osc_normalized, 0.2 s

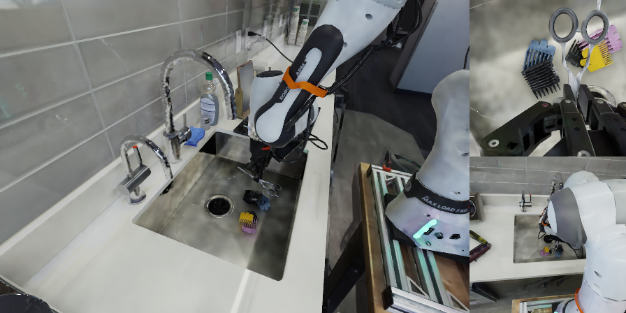R 450 -3 172, -4 -1 -100, 31 95 -2, 13. Camera 337 568 688, 26 -75 -60, -93 -37 5

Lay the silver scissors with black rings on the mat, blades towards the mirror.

[-0.020, -0.114, 0.082, -0.005, -0.008, 0.023, 1.00]
